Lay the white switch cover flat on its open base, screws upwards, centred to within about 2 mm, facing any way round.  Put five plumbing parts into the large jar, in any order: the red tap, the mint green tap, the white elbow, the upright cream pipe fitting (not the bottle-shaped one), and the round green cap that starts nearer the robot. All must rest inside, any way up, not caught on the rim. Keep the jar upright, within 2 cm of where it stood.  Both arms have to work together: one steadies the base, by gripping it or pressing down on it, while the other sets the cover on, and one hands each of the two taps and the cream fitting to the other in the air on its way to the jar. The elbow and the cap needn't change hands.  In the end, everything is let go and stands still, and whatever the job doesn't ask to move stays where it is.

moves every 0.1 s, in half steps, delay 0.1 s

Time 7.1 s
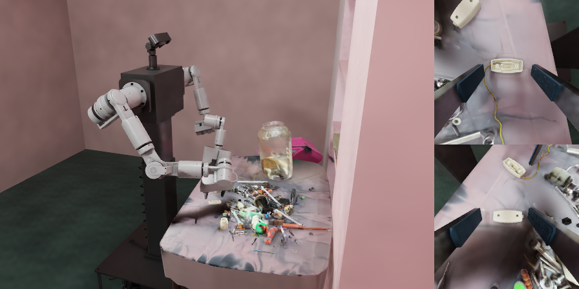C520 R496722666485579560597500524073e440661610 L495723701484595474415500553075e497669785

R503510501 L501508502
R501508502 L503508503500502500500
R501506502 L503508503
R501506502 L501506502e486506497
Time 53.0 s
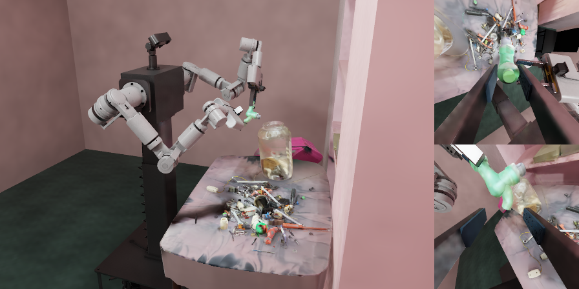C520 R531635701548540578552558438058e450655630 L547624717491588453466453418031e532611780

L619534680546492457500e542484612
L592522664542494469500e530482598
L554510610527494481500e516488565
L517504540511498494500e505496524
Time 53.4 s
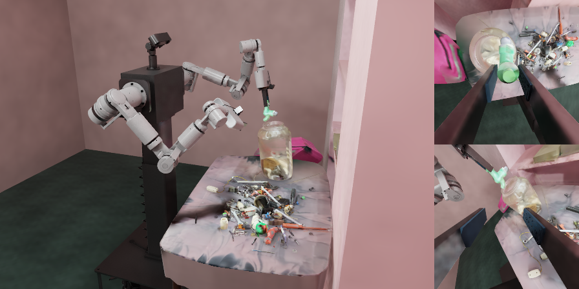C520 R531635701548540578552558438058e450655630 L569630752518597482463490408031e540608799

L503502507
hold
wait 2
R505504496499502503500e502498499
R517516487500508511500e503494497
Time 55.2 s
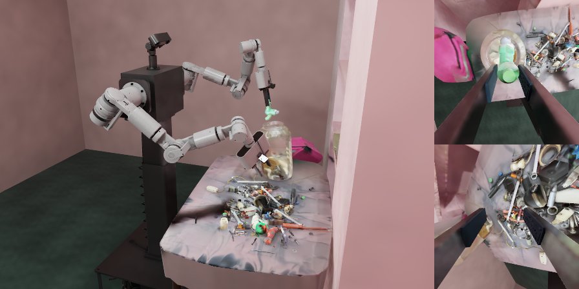C520 R556688656541585533429553454058e459642624 L571630755520597485463493407031e540607802

R471584395491556538500e515472490
R463576401489552534500e514472491
R461562412488548530500e512472491
R459550424488542526500e512472493
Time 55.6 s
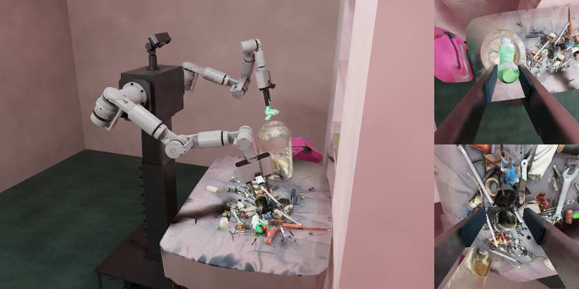C520 R550706633524596513404526488058e462637622 L571630755520597485463493407031e540607802

R458540434489534521500e508480493
R466530449491528516500e507484495
R475520462493520511500e505490496
R486510480496510506500e501496497
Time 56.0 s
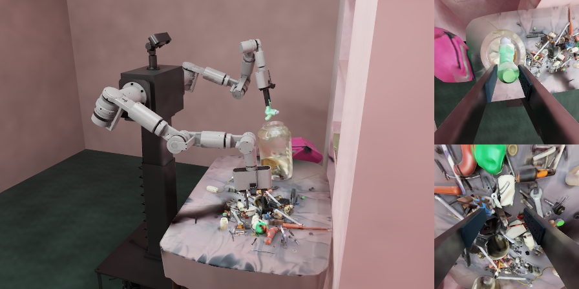C520 R541714621511599501401511511058e464632621 L571630755520597485463493407031e540607802

R495502493e499500498
hold
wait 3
R500502500 L504510500
R500504500 L507522502
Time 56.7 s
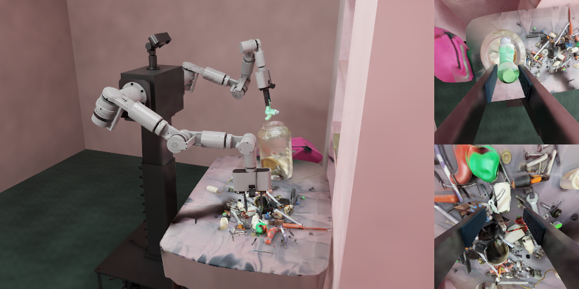C520 R540715619510600499401510514058e465631621 L571630755520597484463493408031e540608803

R502504499500498500500 L507528502
R502506499 L507528502e504510526
R502506499500496500500 L507526502e503506531
R502504499 L508528504
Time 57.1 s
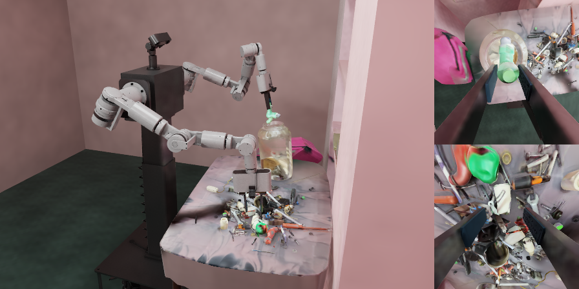C520 R540716618510600499401510513058e465630621 L573635755520597485463493407031e541610806

R502502499 L505520502
R502504499500498500493 L501520502
R501506497500498500493 L499526503
R501506497 L499528503
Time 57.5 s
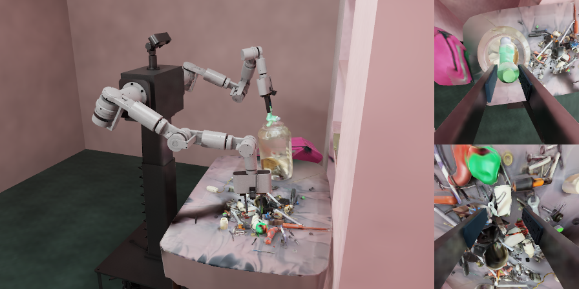C520 R541717617509600499401509512053e465629621 L573640756520597485462493408031e541613808

R502506499500498500500 L499528503e499516520
R500504500 L499528503e500514522
R500504500500498500500 L500528504
R500506500 L499518503
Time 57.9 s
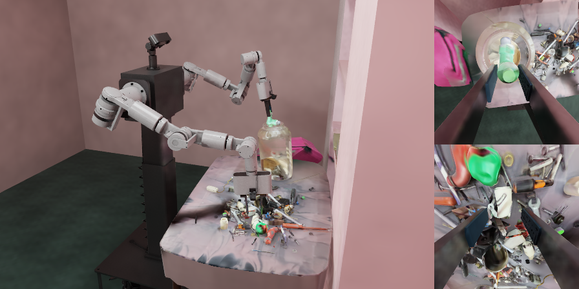C520 R541718617509600499401510511052e466628621 L573646756520597485463493408031e540616811

R502504499 L502518499
R501504497500498500500 L504526499
R502504499 L504528499
R500506500500496500500 L504526499
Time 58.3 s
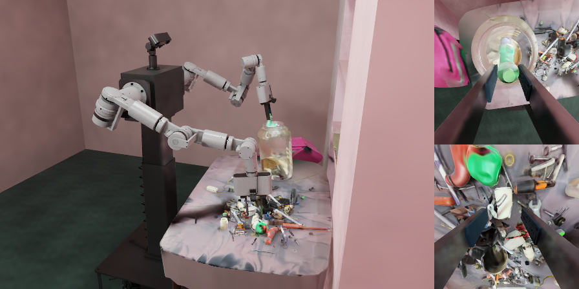C520 R541719617509600499401509510052e466627621 L573651756520597485463493408031e540620812

R500506500 L502524499
R502506499 L502524499
L502520499
R500502500500498500493e499504498 L502516499
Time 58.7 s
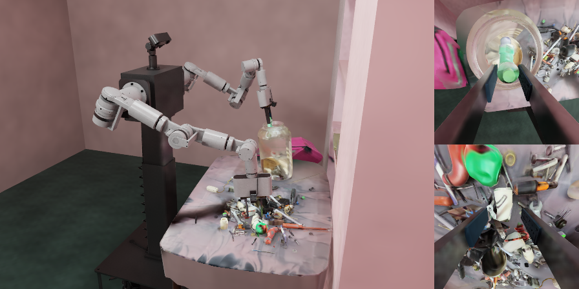C520 R541720616509600499401509508052e467625621 L574656756520597485463493408031e539623813

R500504500500498500493e497506497 L504516499
L504516499
R500502500 L501514497
R502502499 L501512497
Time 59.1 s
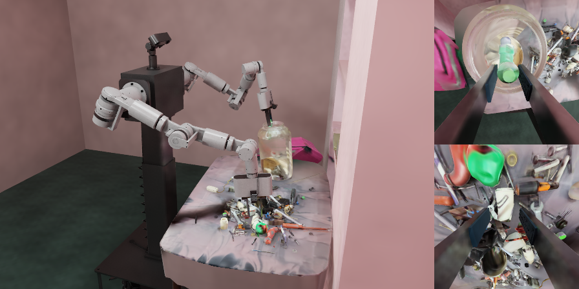C520 R541720616510600499401510507045e467624621 L575659755520597484463493408031e538625814

R500504500500498500500 L502510499
L502510499
R500502500 L502510499
L502508499
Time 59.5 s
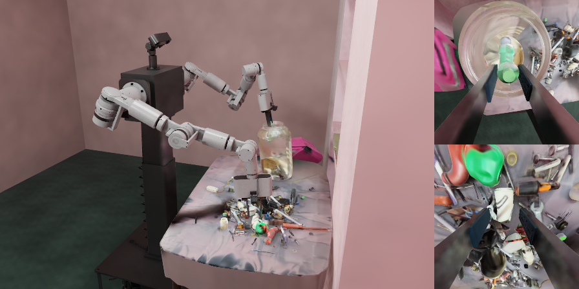C520 R541721616510600499401510507045e468624621 L575661755520597484463493408031e538626814

L502508499
R502502499 L502508499e495512493
L502506499e495512493
L499506498
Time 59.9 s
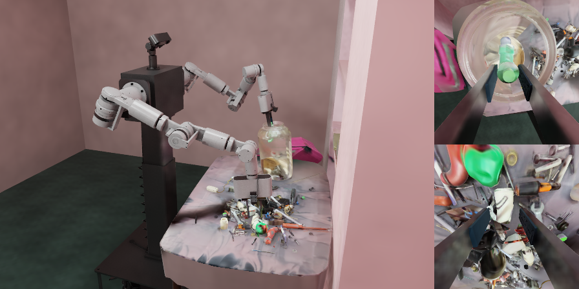C520 R541721616510600499401510507045e468623621 L576663755520597485463493408031e537628814

L500506500
R500502500500498500500 L500506500
L500506500
L502506499
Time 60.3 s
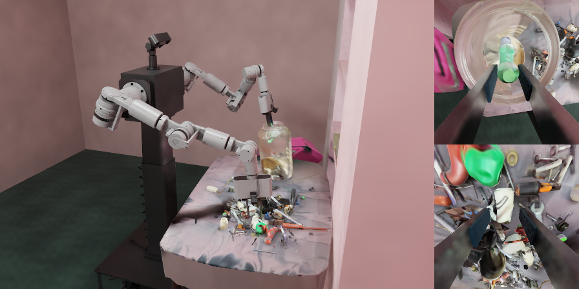C520 R541721616510600500401510506045e468623621 L576664755520597485463493407031e537628813

L502504499
R502502499 L499504498
L500506500
L502506499
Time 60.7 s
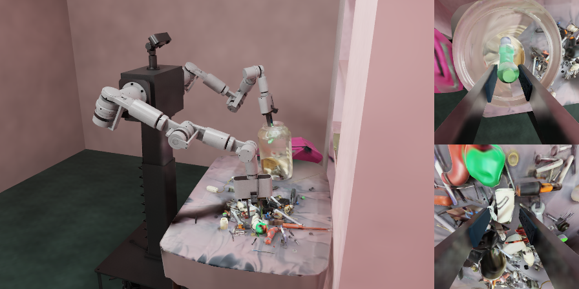C520 R542721616510600499401510506045e468623622 L576664755520597485463493407031e537629813

R499502498 L500506500
hold
hold
hold
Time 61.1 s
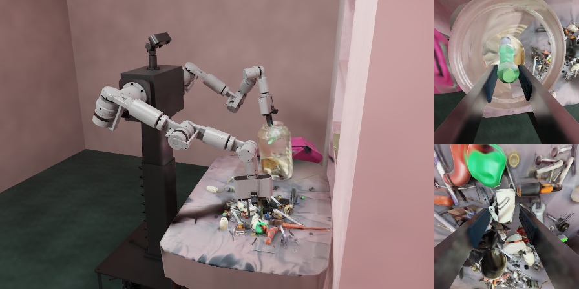C520 R542721616510599499401510506045e468622622 L576665755519597485463493407031e537629814

hold
hold
hold
R499502503500498500500 L503512497500500500490
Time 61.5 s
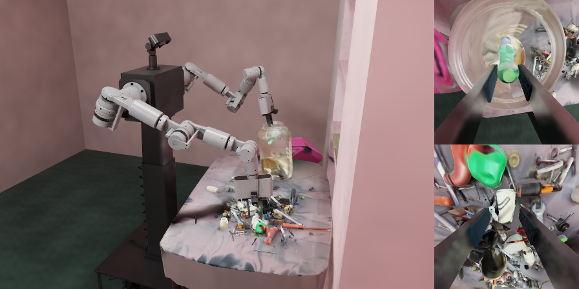C520 R542721616510599499401510506045e468622622 L576665755519597485463493407031e537630814

R497504503 L505524496
R497506503500498500500 L506528498
R497506503 L505528496
R497506503500496500500 L505526496
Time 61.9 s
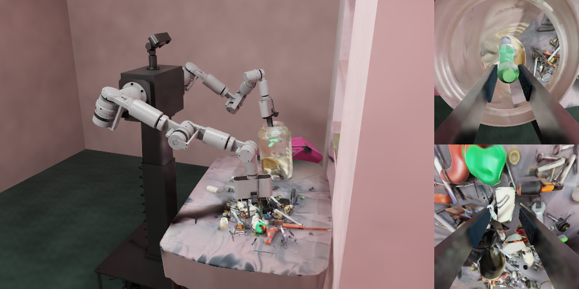C520 R542722617510600500401510504045e468623622 L577671753520597484463493408031e536632814

R497504503 L505526496
L504516499
R503512501 L500504500
R504524500
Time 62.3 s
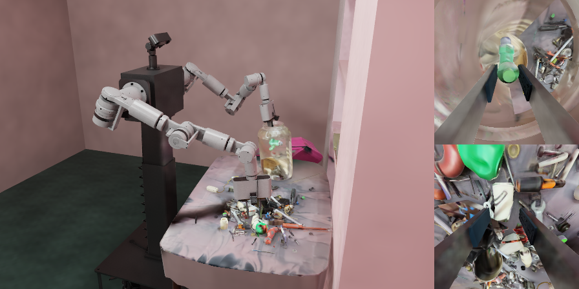C520 R542723618511599500401511502045e468624622 L578674753520597484463493408031e535634814

R505528502
R503520501
R503508501501500502493 L500502500500500500514
R500502500501500504493 L500500500500500500512
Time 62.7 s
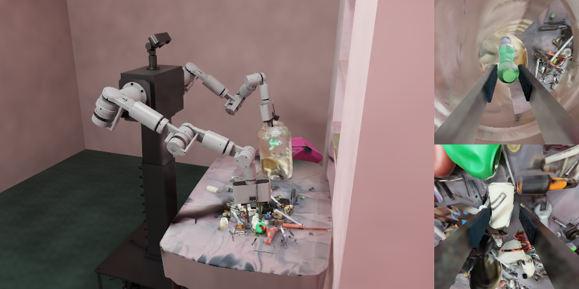C520 R541728618511599500401511502043e468626624 L578674753520597484463493408034e535634814

R500500500501500504487 L500500500500500500505
R500500500500500504487
R500500500500500504487
R500500500501500504487
